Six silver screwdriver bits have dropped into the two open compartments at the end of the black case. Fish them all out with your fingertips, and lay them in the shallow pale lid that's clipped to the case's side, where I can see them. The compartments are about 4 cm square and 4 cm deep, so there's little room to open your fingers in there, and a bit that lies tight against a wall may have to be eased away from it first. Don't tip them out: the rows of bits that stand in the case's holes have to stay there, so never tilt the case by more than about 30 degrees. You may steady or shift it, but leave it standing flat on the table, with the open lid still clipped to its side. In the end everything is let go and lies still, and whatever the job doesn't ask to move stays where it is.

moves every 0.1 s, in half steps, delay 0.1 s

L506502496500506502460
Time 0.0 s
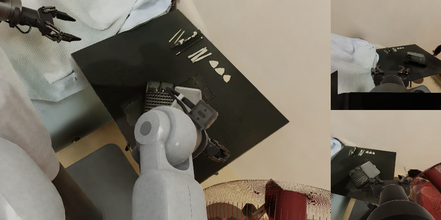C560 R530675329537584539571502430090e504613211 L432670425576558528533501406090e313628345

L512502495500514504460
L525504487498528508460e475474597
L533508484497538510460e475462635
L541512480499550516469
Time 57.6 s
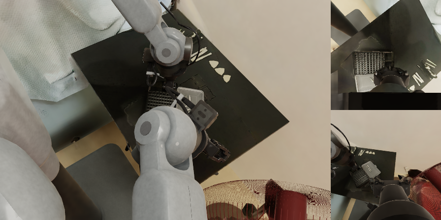C560 R530675329537584539571502430090e504613211 L505711396499598522510478597009e450578418

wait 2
L504502500506502498500
L508502502510502497500
L506504500510502497500
L502508502
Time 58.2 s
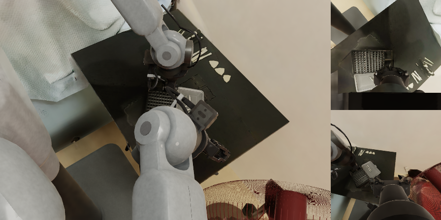C560 R530675329537584539571502430090e504613211 L506711397501597526510474596009e451578417

L500510500
L502510504
L500510504
L498510502
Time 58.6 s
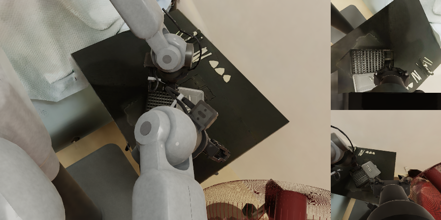C560 R530675329537584539571502430090e504613211 L507712397502596527510472596009e452579416

L498508502
L498508500
L498508500
L498508500
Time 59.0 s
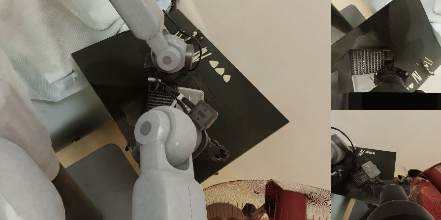C560 R530675329537584539571502430090e504613211 L507713397502596528510472596009e452580416

L498508502e496512506
L498508502e496512506
L498508500
L500500500
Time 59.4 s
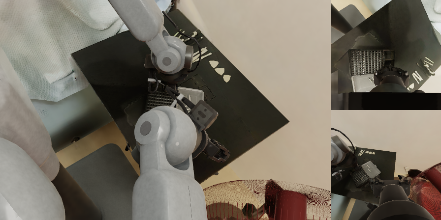C560 R530675329537584539571502430090e504613211 L507714397502596528511472596009e452581416

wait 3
L500504500
L500506500
L500506502500500500495
L498504500500500500495
L498504500500500500495
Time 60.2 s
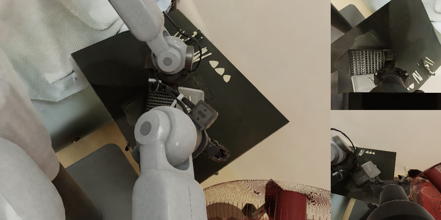C560 R530675329537584539571502430090e504613211 L507714397502596528510472596005e452581416

hold
hold
hold
L498502500500500500506
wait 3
L498498502
L496492502
L496482502
L498472500
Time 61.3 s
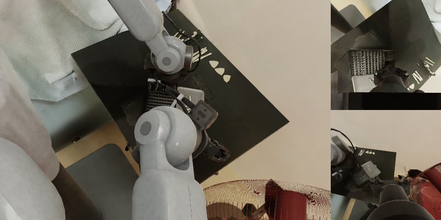C560 R530675329537584539571502430090e504613211 L507714397502596527511473596004e452581416

L500460502
L502454500
L504450500
L504450498
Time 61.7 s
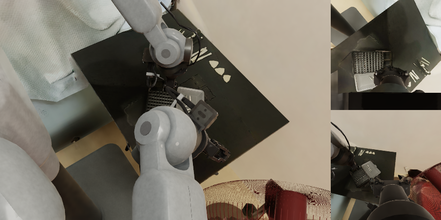C560 R530675329537584539571502430090e504613211 L506707397501596527510473596004e450576417

L504468498
L504486498
L502496500
hold
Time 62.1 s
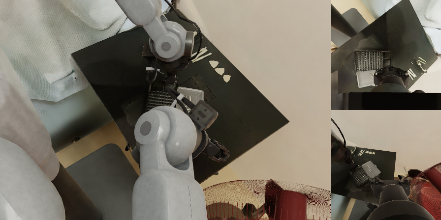C560 R530675329537584539571502430090e504613211 L506702397502596527511473596004e449572418

L502496500
hold
hold
hold
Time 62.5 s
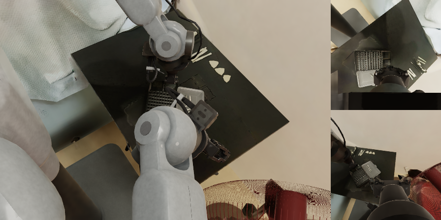C560 R530675329537584539571502430090e504613211 L506701397502596527511472596004e449572418

hold
L511500483496494500500
L520500467492486500500
L539502440486478497500
L548504425482470497500
L555508417482468497500
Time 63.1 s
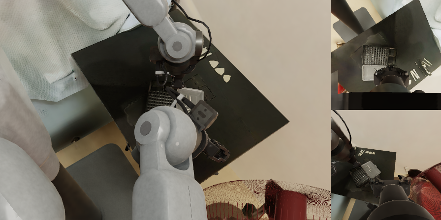C560 R530675329537584539571502430090e504613211 L511701388499598520498480598004e452575415

L555514419482466497500e523558475
L546530434482470497500e515572485
L535542448484474497500
L520542471490480499500
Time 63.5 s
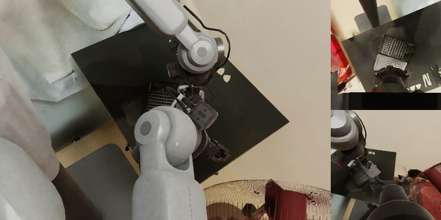C560 R530675329537584539571502430090e504613211 L520705373498600507476493597004e457584410

L509536484492486500500
L504524496494492500500e494532506
L502512500e492524508
L502506498498498500514
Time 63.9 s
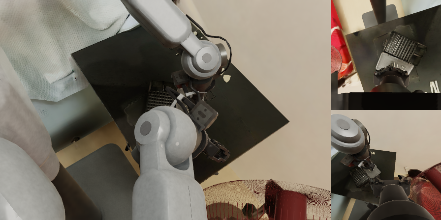C560 R530675329537584539571502430090e504613211 L522711370497600502468498595004e457591409

L500504500500498498508
L500502502500498500505
L498502500
hold
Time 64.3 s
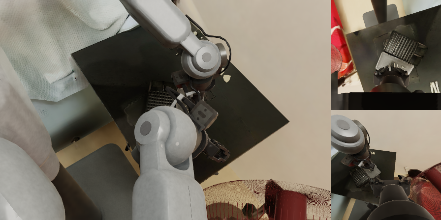C560 R530675329537584539571502430090e504613211 L522711370498600501467498594012e457592409

hold
hold
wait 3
L498472500500500504500
L494444502498500508500
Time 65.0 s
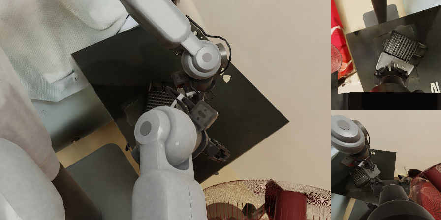C560 R530675329537584539571502430090e504613211 L521711370496600501467498594012e456591410

L489410511495502510527
L475398523495500512527
L468412528497500510519
L465434524498502508505e468474536
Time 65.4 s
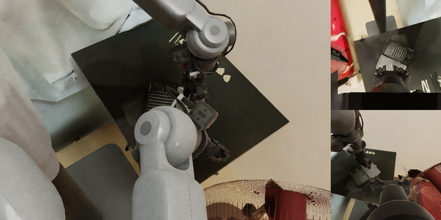C560 R530675329537584539571502430090e504613211 L517694373488599498467498594036e454583413

L473464515498502506500e474498529
L488484503
L492496498
L496498500
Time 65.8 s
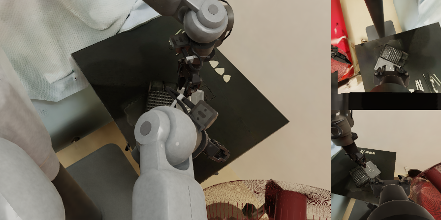C560 R530675329537584539571502430090e504613211 L513688375485599497468498595039e450580417

hold
hold
hold
hold
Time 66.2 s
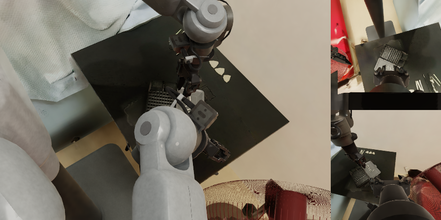C560 R530675329537584539571502430090e504613211 L513688375485599497468498595039e450580418

hold
hold
hold
hold
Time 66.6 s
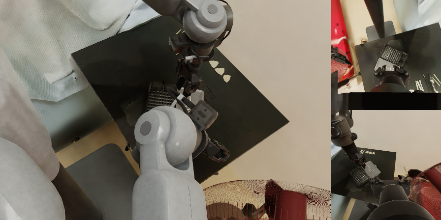C560 R530675329537584539571502430090e504613211 L513688375485599497468498595039e450580418

hold
hold
hold
hold
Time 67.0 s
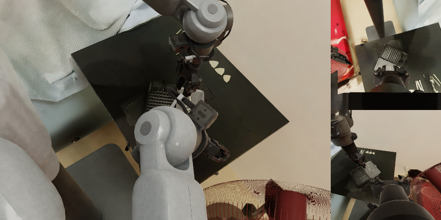C560 R530675329537584539571502430090e504613211 L513688375485599497468498595039e450580418

done
